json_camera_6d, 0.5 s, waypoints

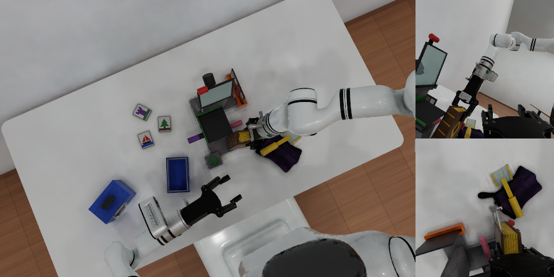R 120 -5 993, -21 17 96, 15 98 -14, 39. L 58 129 869, 84 -54 1, 47 72 -51, 56. Camera 1087, 1 -12 -99
{"right": {"position": [0.120, -0.005, 0.993], "rotation": [0.966, -0.113, 0.233, 0.147, 0.980, -0.135], "gripper": 0.039}, "left": {"position": [0.058, 0.129, 0.869], "rotation": [-0.267, -0.432, -0.861, 0.469, 0.722, -0.508], "gripper": 0.056}}

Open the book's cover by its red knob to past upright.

{"right": {"position": [0.136, -0.006, 0.966], "rotation": [0.966, -0.114, 0.233, 0.149, 0.979, -0.136], "gripper": 0.026}, "left": {"position": [0.059, 0.129, 0.869], "rotation": [-0.269, -0.432, -0.861, 0.468, 0.723, -0.508], "gripper": 0.057}}
